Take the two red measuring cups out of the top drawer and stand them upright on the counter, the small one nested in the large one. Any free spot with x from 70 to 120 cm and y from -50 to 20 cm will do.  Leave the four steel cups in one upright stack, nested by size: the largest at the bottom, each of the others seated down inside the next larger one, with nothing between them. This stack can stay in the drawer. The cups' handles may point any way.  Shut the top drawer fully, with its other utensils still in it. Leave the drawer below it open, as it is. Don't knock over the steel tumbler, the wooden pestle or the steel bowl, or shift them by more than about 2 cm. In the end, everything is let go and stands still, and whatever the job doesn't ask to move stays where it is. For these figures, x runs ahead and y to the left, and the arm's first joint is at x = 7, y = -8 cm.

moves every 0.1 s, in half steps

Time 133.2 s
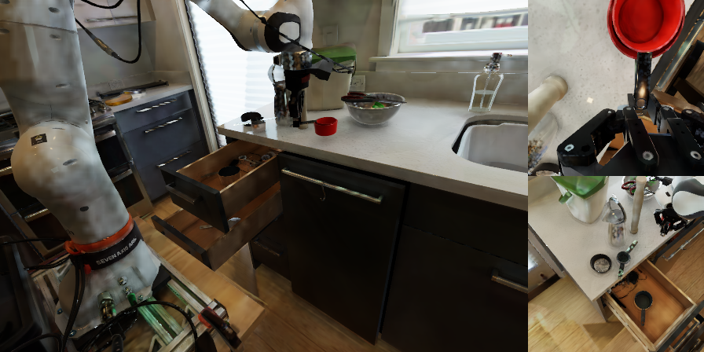C531 R518578450495600505469504405018e435469376

R604506497492498500490
R582506495492498500490
R568516493492498502490
R556528493492498502490
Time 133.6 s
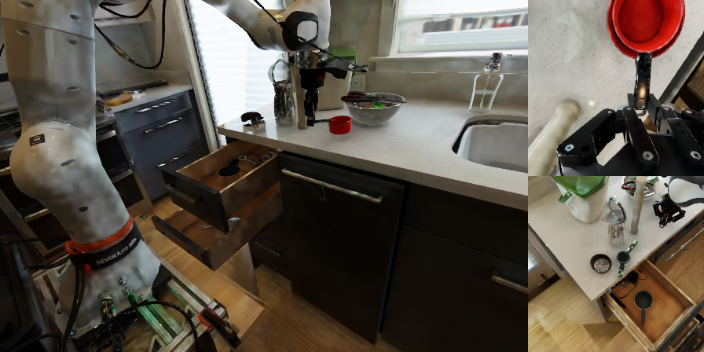C531 R529580452496600505469504405018e442474379

R540538491492496502490
R530544488492496500490
R520540486492498500490
R516534486494498498490
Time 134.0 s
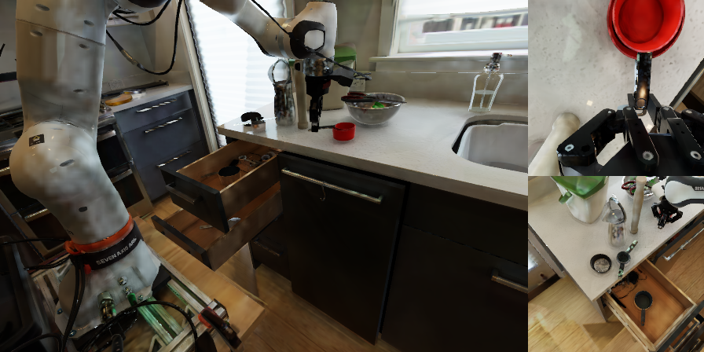C531 R532585452494600504469502405018e446478381

R516520488494498498490
R516512488494498496490
R514508486494498496522
R514508486494498496522
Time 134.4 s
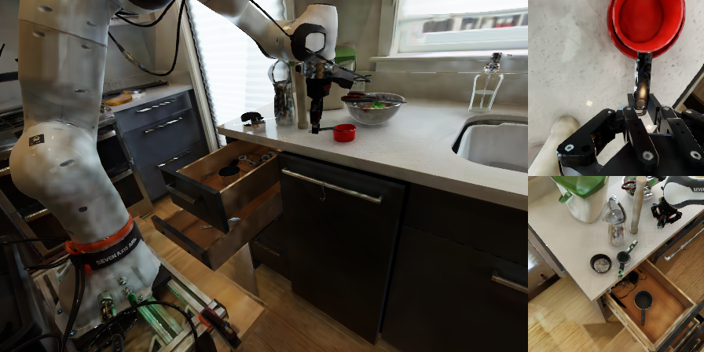C531 R532586452494600504470502405022e446479381

R514506488496498496522
R512502488496498498513
R510484490496500498505
R510468490
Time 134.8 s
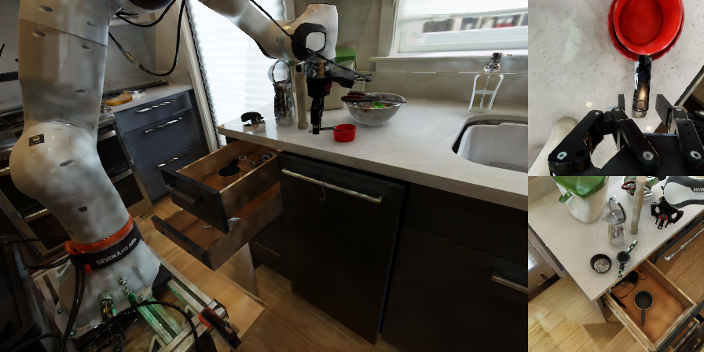C531 R533586452495600504470502405040e446478381

R504446484494500492500
R496428478490500486500
R486426474488500484500
R478432472488502484500
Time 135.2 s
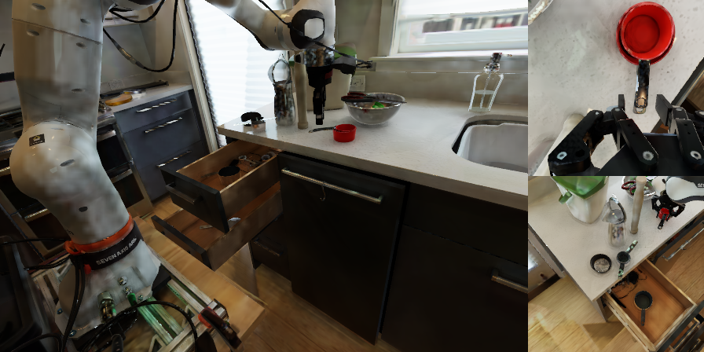C531 R536577452502600503472503404040e444476380

R472456472490504490500
R474478470490504496500
R478494470492504498500
R482502470492504500500
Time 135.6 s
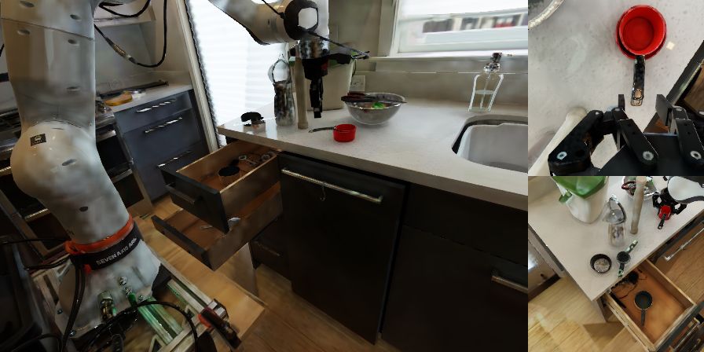C531 R535573452505600502472503404040e441474379

R484502472492506500500
R484500476494506500500
R484498480494504500500
R486496486
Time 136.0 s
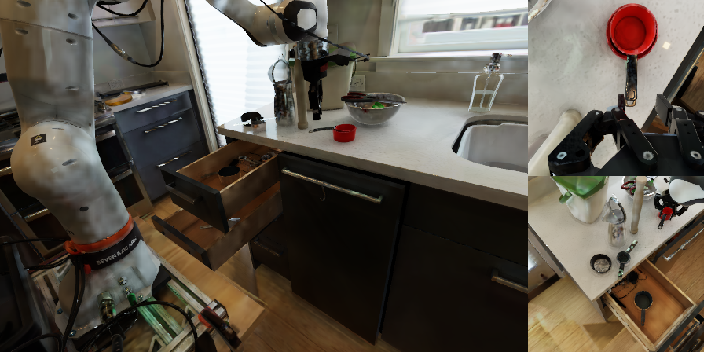C531 R533574449505600499470501404040e440473379

R492496492
R496498498
hold
hold
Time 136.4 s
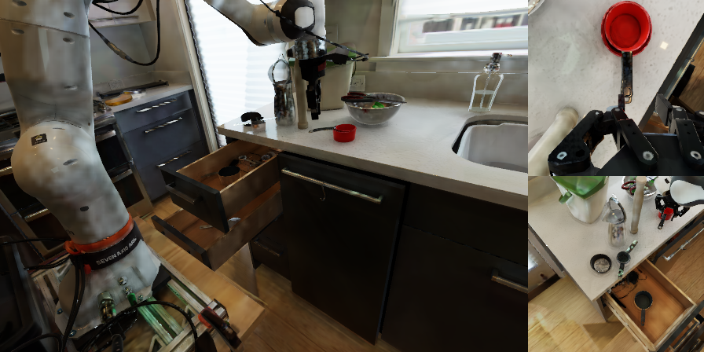C531 R532573448505600498470500405040e439472378

R504502502
R504502502
R504502502
R504502502
R504502504
R504502504
R504502502
R504502504
R504502504
R504502504
R504500504
R504500504
R504498504
R502498502
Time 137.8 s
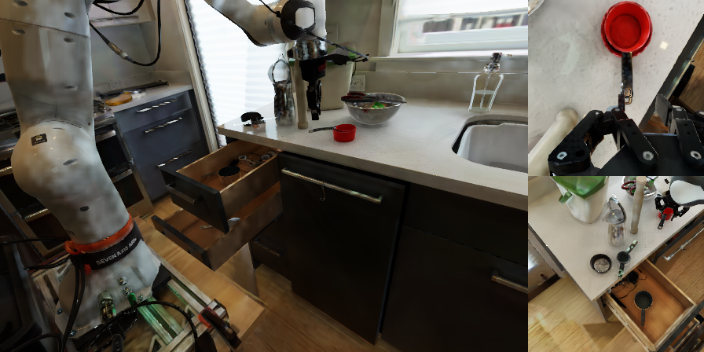C531 R533573448505600498470500405040e439473378

hold
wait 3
R476502500
R452502497
R422504495
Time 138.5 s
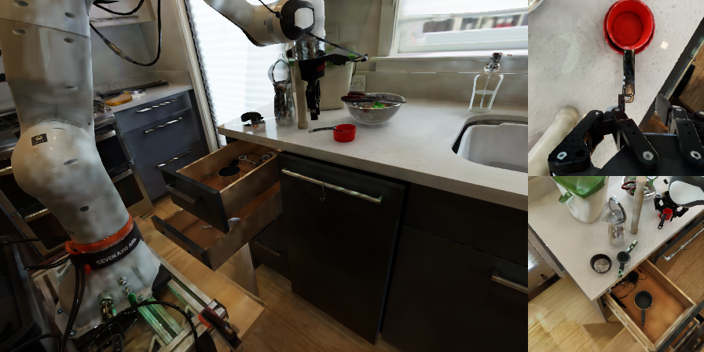C531 R531574450504600498471499404040e438472378

R398502489
R396498485
R392494483504502496500
R390494481504504494500
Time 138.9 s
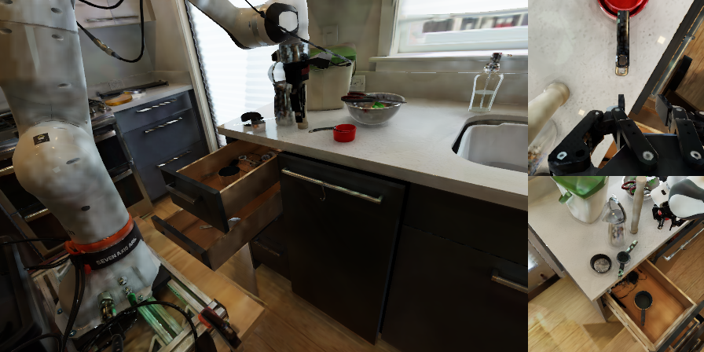C531 R518574450503600497472498404040e432469376

R396496479504504494500
R394498483504502496500
R392500487504502496500
R400500491506502496500
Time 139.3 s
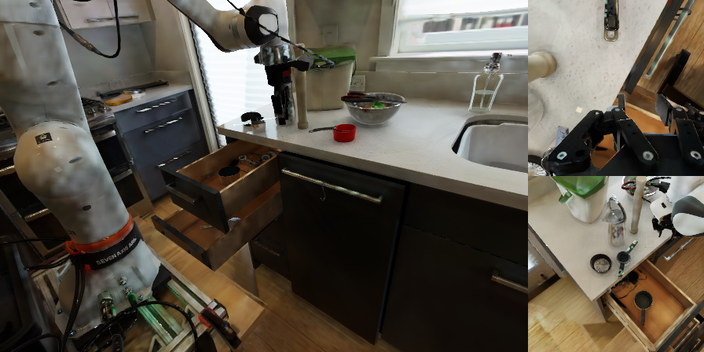C531 R505574450503600496473497404040e425465373

R398500501506500496500
R396500507506498496500
R402500509506498496500
R402500519506496498500
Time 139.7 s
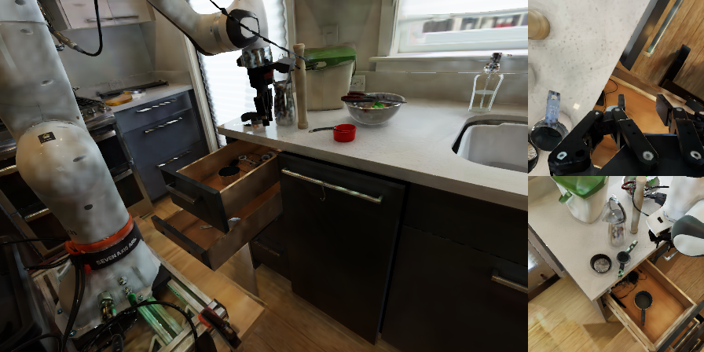C531 R492575453504600496476497403040e419462371

R404500525506496498500
R414500527508496498500
R416500535508494500500
R415500541508492500500
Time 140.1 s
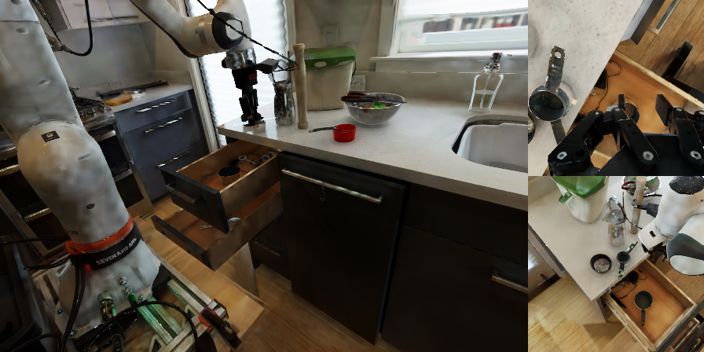C531 R481575458504600496481497402040e415462370

R421500541508492500500
R421502549508492500500
R423502553508490502500
R431502551506492502500
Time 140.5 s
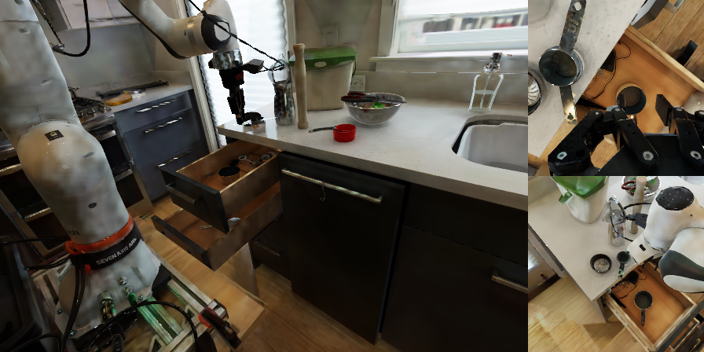C531 R469575466505600497489498401040e413462372

R443502565506492502500
R455504579506492502500
R467506582506494502500
R489508580504496502500
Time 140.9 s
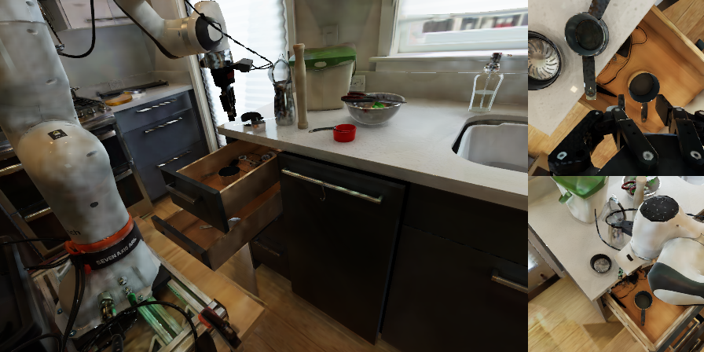C531 R462574476504600499495500400040e414463375

R509508570
R521508560
R521506550500500502500
R517506542
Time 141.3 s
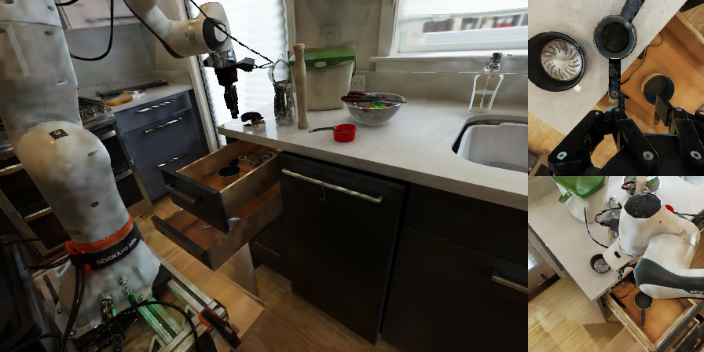C531 R464575484504600501496501400040e419465380

R510504530
R508502524
R508500518
R508500516
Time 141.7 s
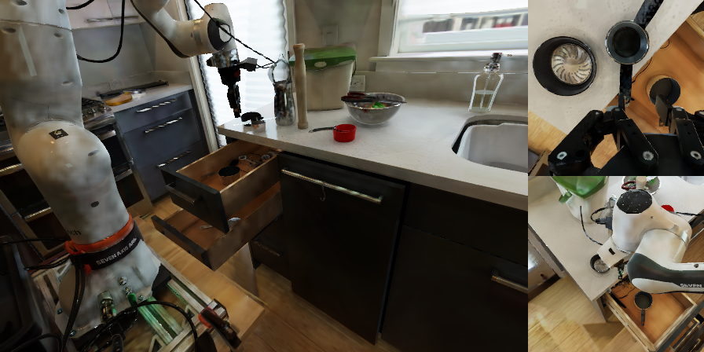C531 R466575488503600501497501400040e422468384

R510500516
R510500516
R508502514
R506502510
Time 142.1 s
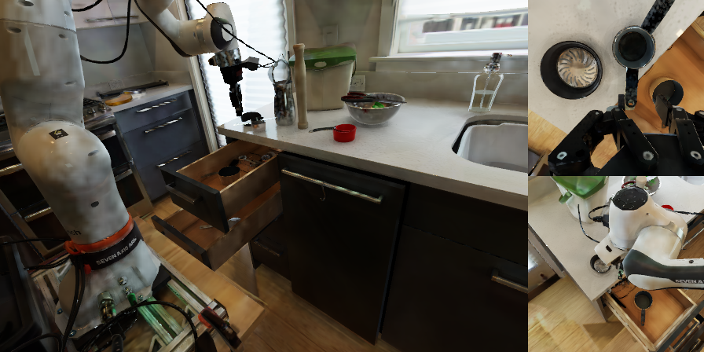C531 R467575490503600501497501400040e423469385

R502502506
hold
hold
hold
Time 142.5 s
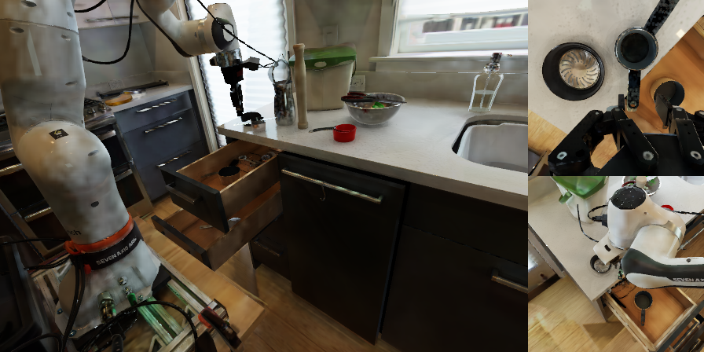C531 R468576491503600501497501400040e424469386

hold
hold
hold
hold
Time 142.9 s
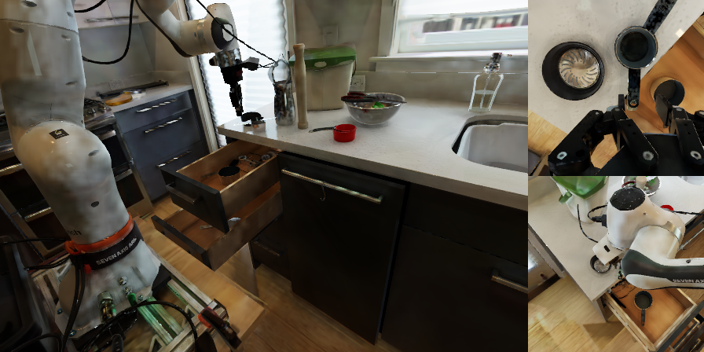C531 R467576491503600500496500400040e424469386

hold
R502514500
R502528502500502498500
R502538504500504500500
R502544506
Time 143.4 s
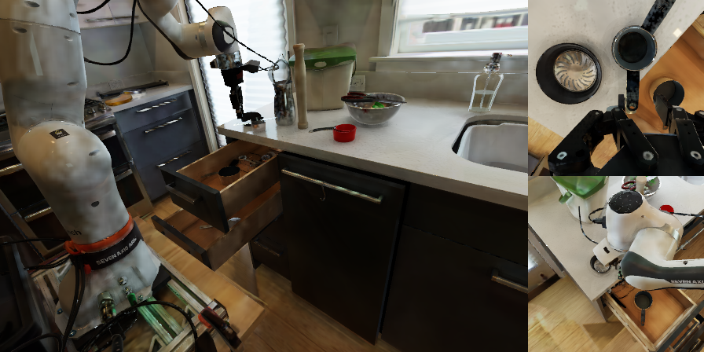C531 R467578491503600499495499400040e424470387

R502548508
R504552510
R502546508
R502538506
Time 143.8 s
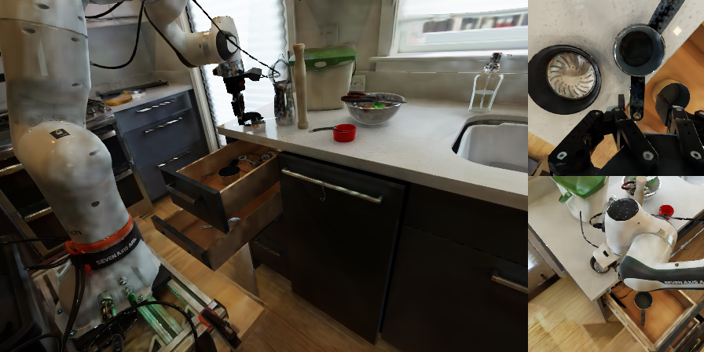C531 R468585491502600498494498400040e426472390

R500526504
R500518502
R500510502506500496500
R500506502506500496500
